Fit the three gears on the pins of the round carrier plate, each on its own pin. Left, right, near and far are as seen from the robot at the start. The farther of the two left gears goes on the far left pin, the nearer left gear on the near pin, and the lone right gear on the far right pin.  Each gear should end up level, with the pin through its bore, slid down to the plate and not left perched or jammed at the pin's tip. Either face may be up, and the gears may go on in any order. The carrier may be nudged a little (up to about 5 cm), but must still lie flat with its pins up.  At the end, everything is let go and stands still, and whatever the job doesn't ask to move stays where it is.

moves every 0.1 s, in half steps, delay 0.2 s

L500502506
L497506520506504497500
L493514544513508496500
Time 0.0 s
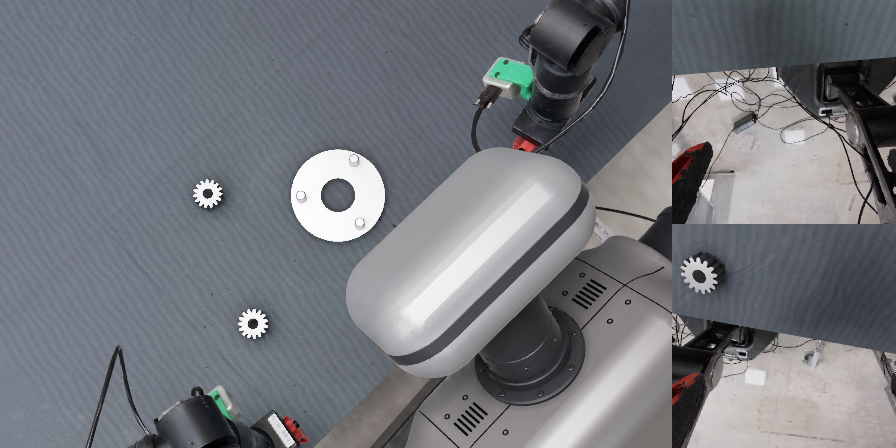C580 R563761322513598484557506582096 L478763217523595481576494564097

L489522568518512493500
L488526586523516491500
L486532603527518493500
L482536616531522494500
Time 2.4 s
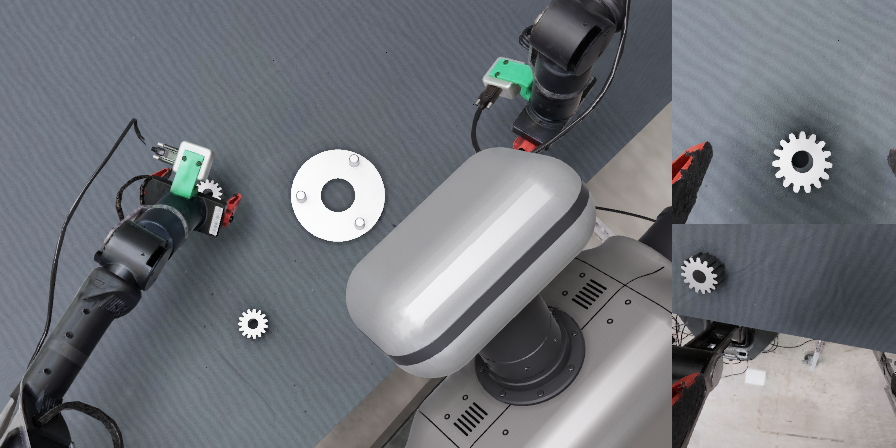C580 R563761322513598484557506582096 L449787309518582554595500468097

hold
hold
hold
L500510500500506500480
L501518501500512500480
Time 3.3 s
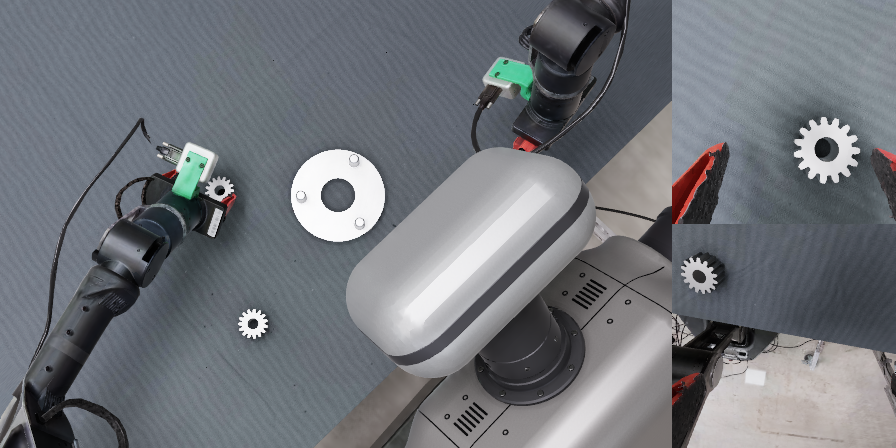C580 R563761322513598484557506582096 L449791310522582552592501460077

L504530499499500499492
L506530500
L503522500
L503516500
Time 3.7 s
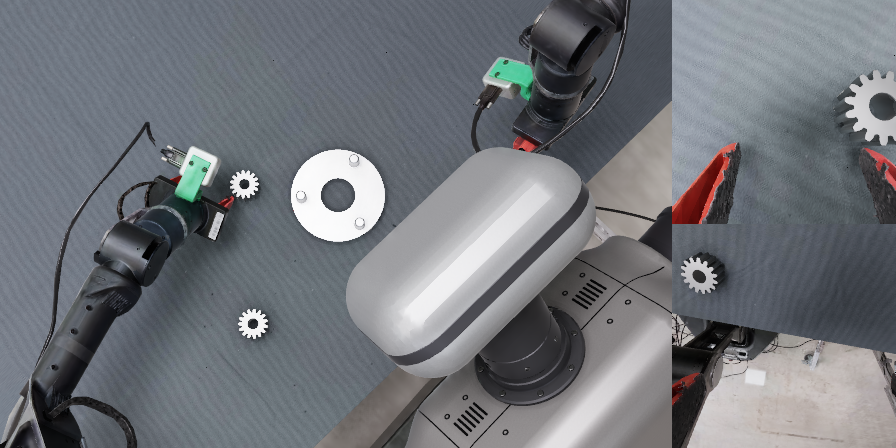C580 R563761322513598484557506582096 L449796310523583551591500459064

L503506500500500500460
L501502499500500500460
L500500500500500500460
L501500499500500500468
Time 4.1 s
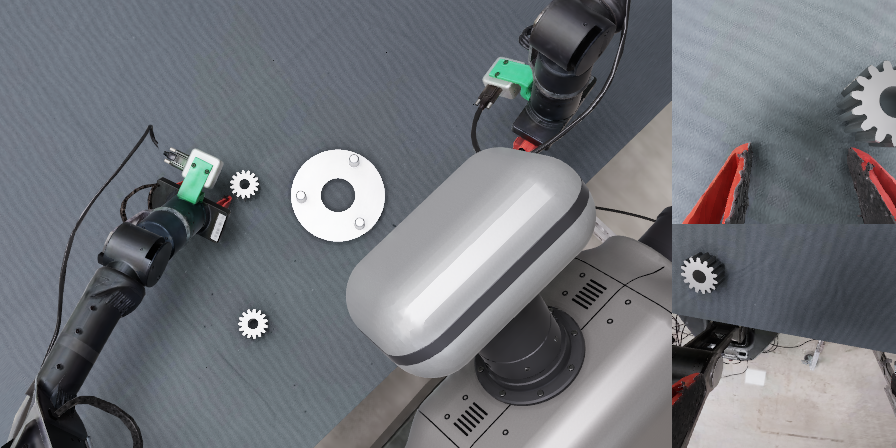C580 R563761322513598484557506582096 L450799310523583551591500458041

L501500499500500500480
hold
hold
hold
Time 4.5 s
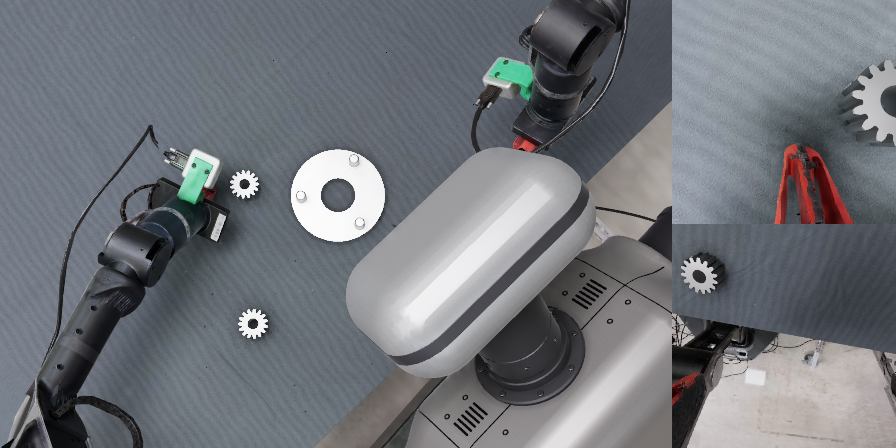C580 R563761322513598484557506582096 L450799310523583551591500458000

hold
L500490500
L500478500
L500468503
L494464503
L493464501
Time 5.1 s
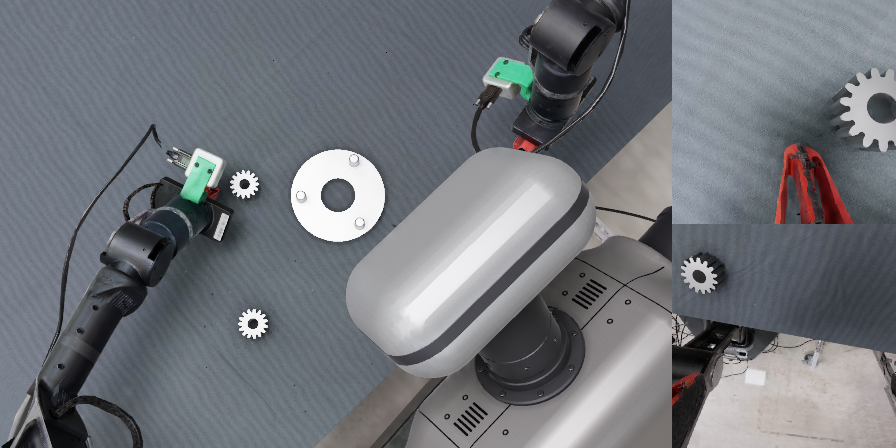C580 R563761322513598484557506582096 L451798310524582551591500458000

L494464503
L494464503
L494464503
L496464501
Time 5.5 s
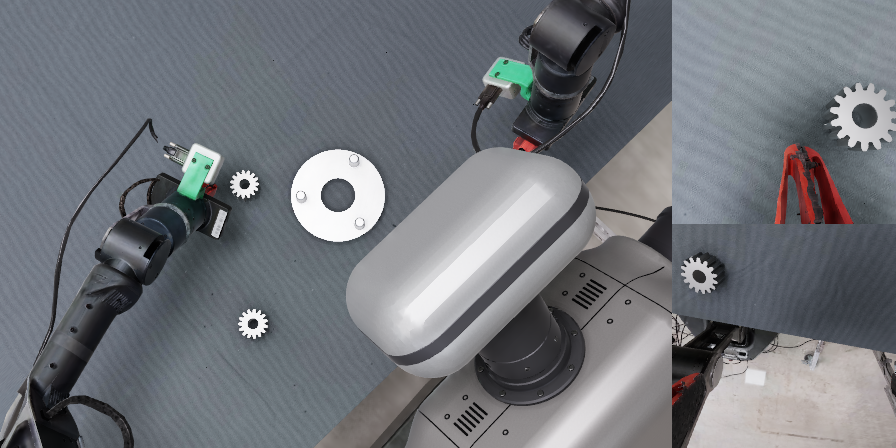C580 R563761322513598484557506582096 L451792310524582551591500458000

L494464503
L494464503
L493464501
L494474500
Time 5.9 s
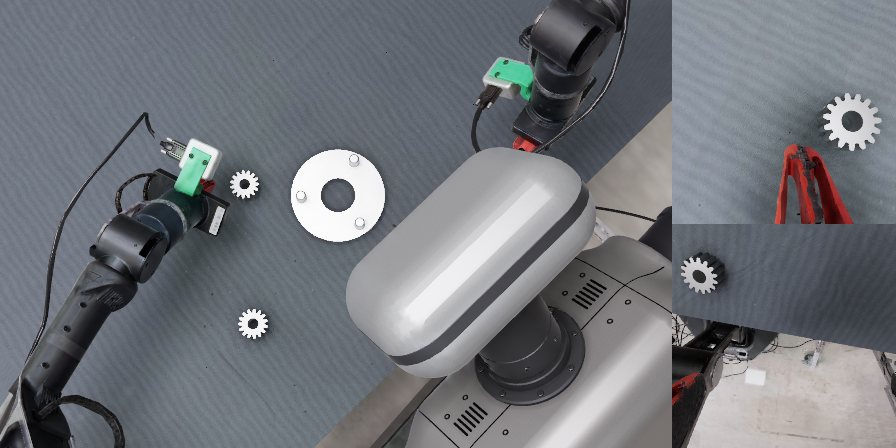C580 R563761322513598484557506582096 L451787310524582552591500458000

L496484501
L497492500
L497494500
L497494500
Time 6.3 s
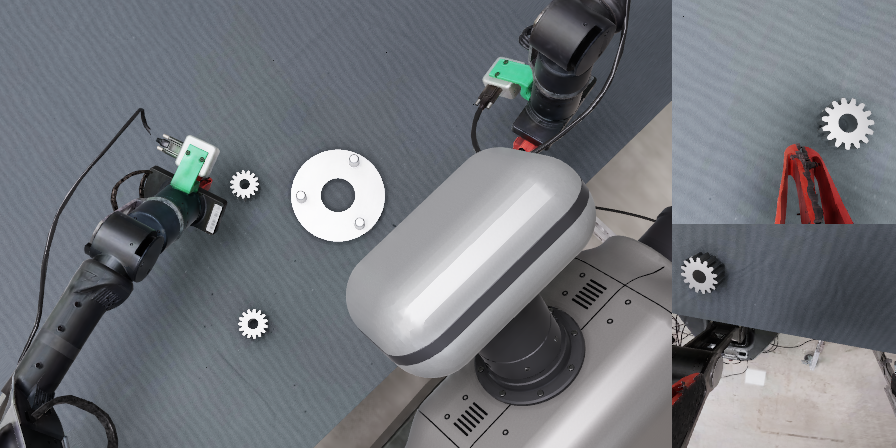C580 R563761322513598484557506582096 L451784310524582552591500458000

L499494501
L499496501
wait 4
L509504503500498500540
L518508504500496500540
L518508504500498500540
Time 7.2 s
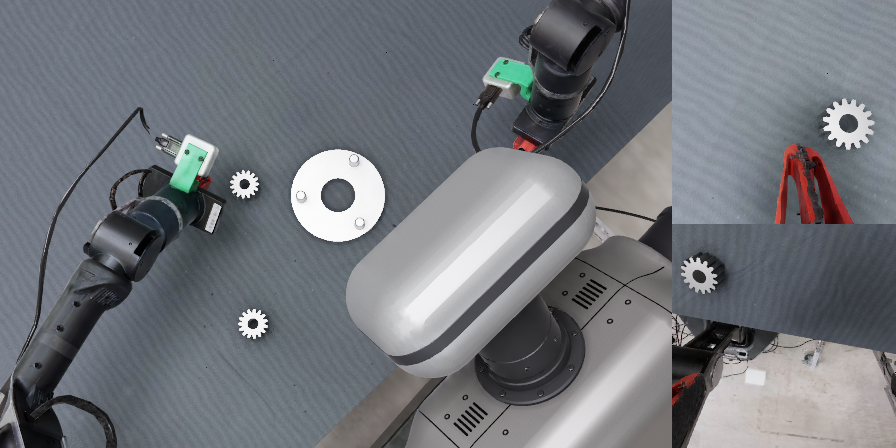C580 R563761322513598484557506582096 L450783310523582552591500459005

L523512503499500499534
L524514504499498499521
L524514504500498500509
L525512503
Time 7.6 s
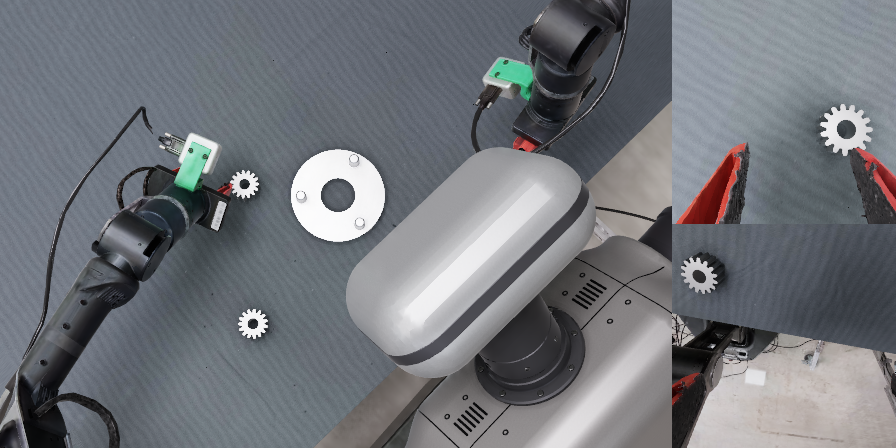C580 R563761322513598484557506582096 L452783311521582552592500462058

L524512501500498500500
L523512503
L521512501500500497500
L520512503500498497500
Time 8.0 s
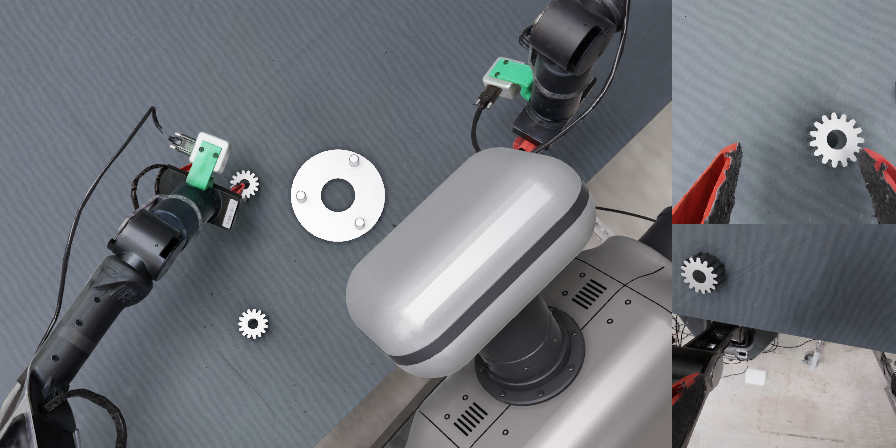C580 R563761322513598484557506582096 L455785312520582553593501464063

L517512503
L518510501
L517510500
L514508500500498500500
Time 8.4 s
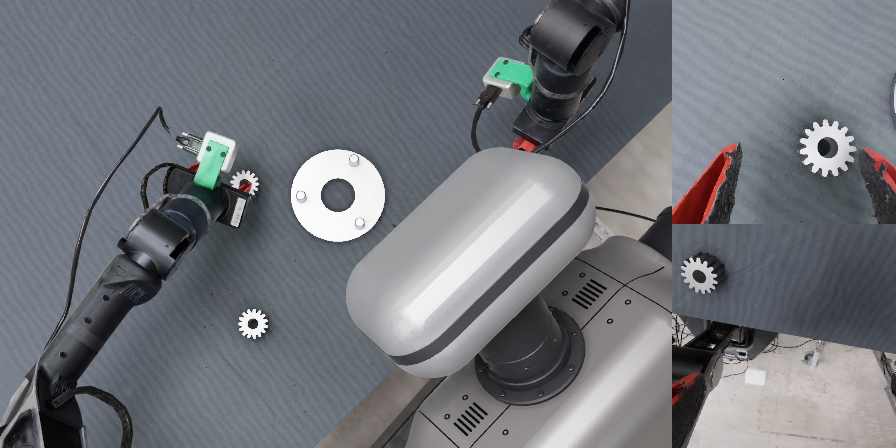C580 R563761322513598484557506582096 L457786312520582554594500465063

L514508500
L514508500
L513510501
L513508501
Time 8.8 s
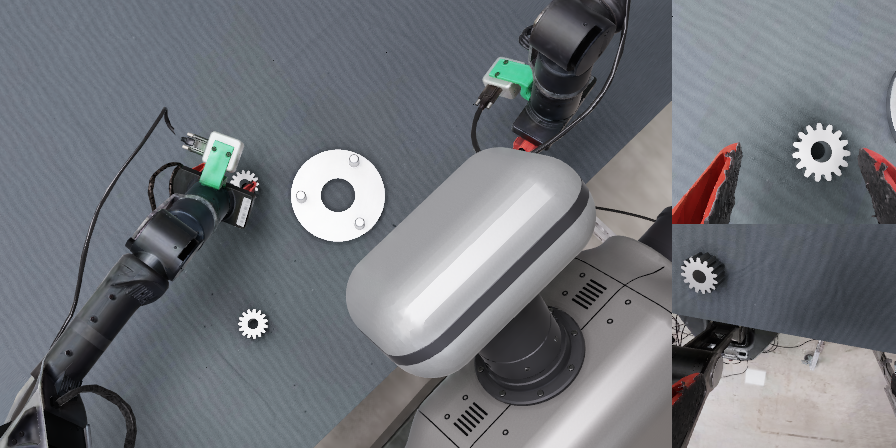C580 R563761322513598484557506582096 L458786313519582554594501466063

L511508500
L511508500
L511508500499498499500
L513508501
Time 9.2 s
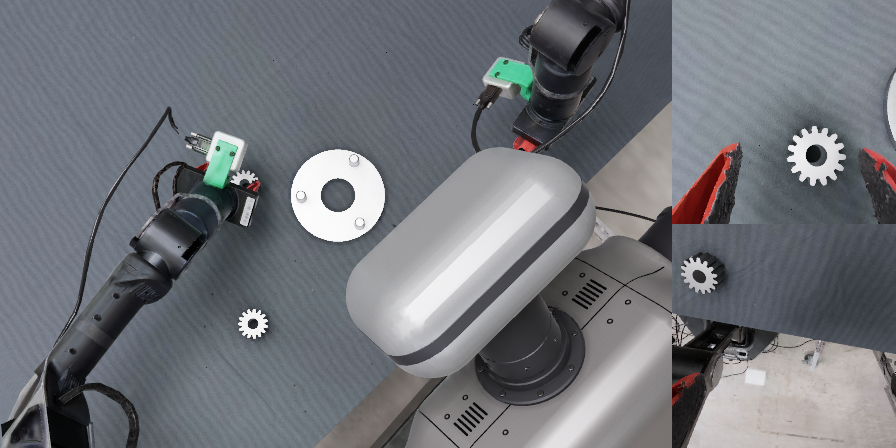C580 R563761322513598484557506582096 L459787313519582554594501466063

L513508501
L511508500
L511508500
L511508500
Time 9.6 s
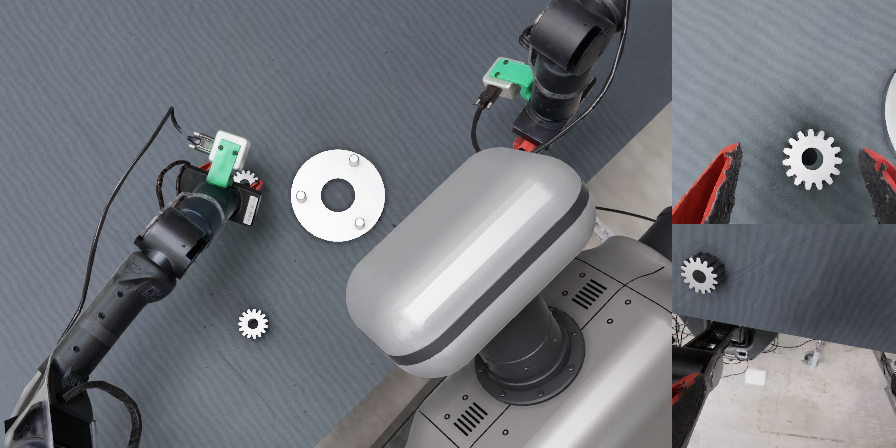C580 R563761322513598484557506582096 L460787313518582554595500467063

L513508501
L511506500500498500500
L508506500
L507506499
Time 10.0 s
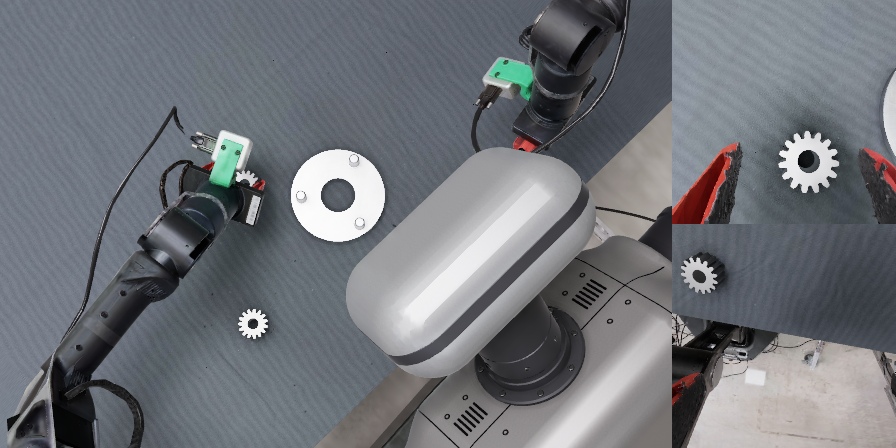C580 R563761322513598484557506582096 L461788313518582554595500468063

L507506499
L507506499
L504504499
hold
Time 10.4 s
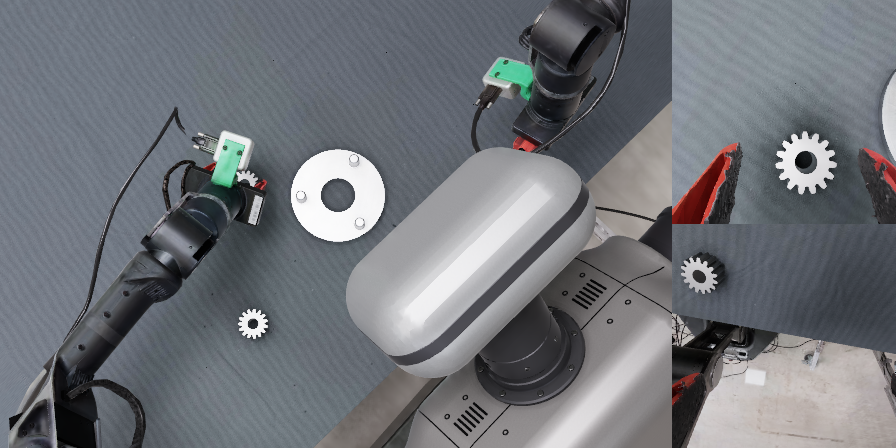C580 R563761322513598484557506582096 L462788313517582554595500469063

hold
hold
L501508501500504500500
L504516501500506500500
L504522501499506499500
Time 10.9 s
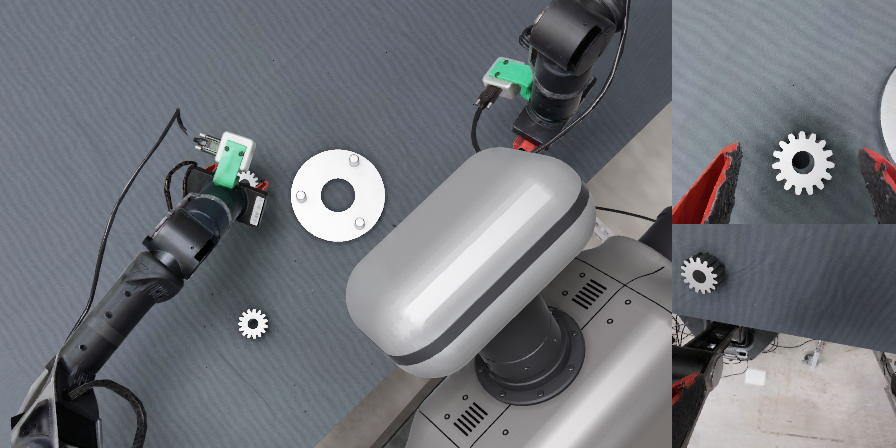C580 R563761322513598484557506582096 L462788313518582554595501468063

L503524500499506499500
L500528500
L499532499
L499532499
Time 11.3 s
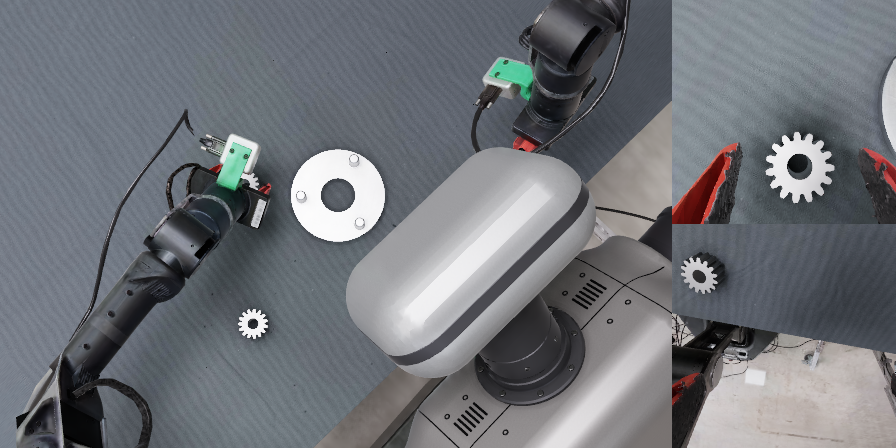C580 R563761322513598484557506582096 L463792313520583553593501463063

L497532500
L499524501
L499518501
L499508501500500500460
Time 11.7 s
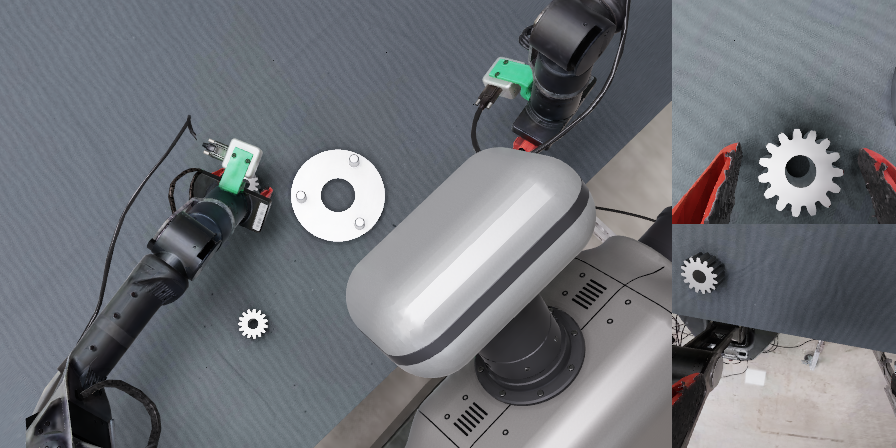C580 R563761322513598484557506582096 L463797313521583552593500463063

L497504500500500500460
L496502501500500500460
L497502500500500500460
L497502500500500500460
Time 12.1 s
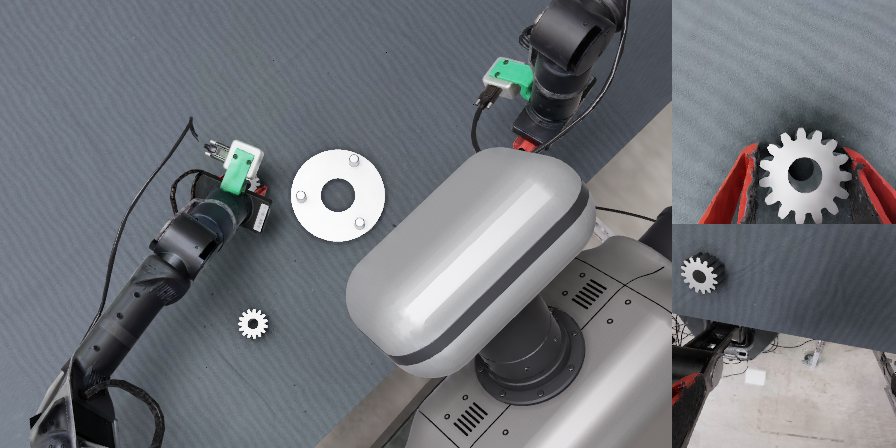C580 R563761322513598484557506582096 L463799313521583552593500463042

L497502500500498500460
L497490500
L497478500
L496468501
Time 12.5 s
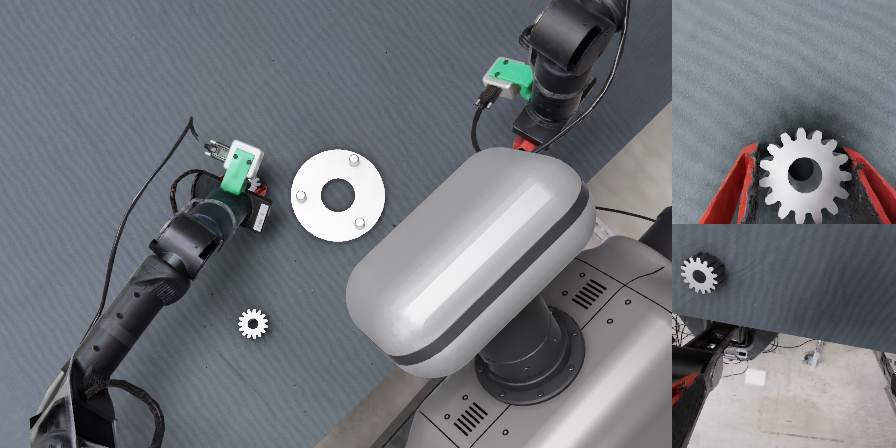C580 R563761322513598484557506582096 L463799313521583552593500463042

L497458503
L493454507
L493454507
L493454507
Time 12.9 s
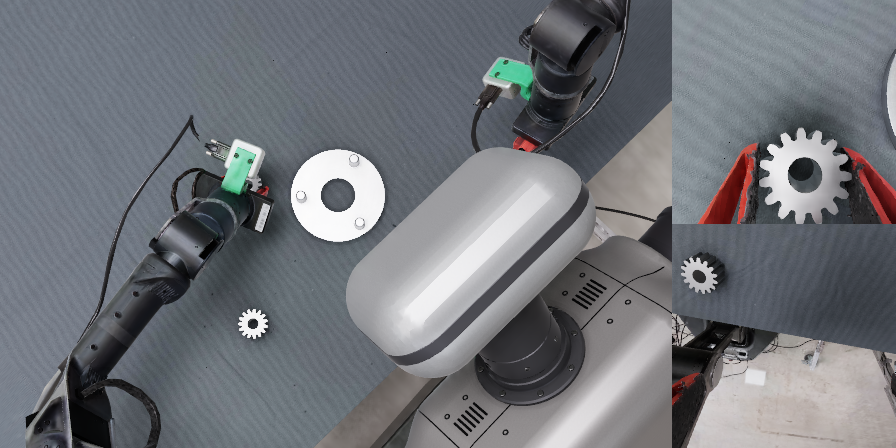C580 R563761322513598484557506582096 L464796312521583551593499463042

L496454507
L493466507
L494480506
L496488504
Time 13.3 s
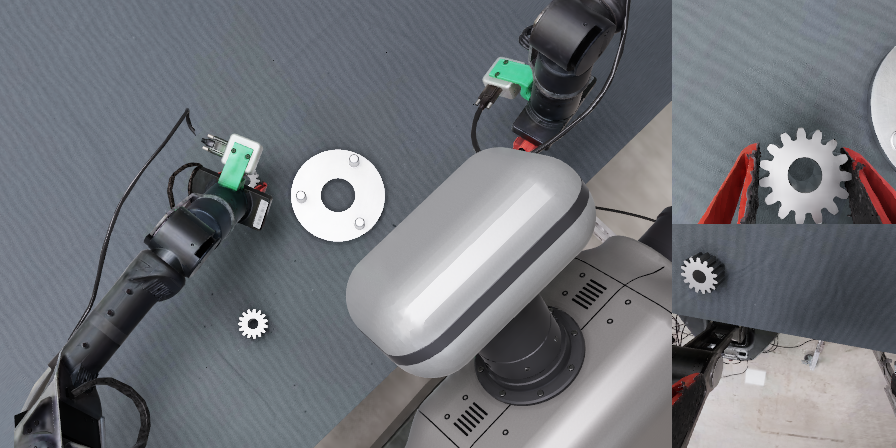C580 R563761322513598484557506582096 L464790312521583551593499463042

L497488506
L497488506
L497488506
L499490504
L499494501
hold
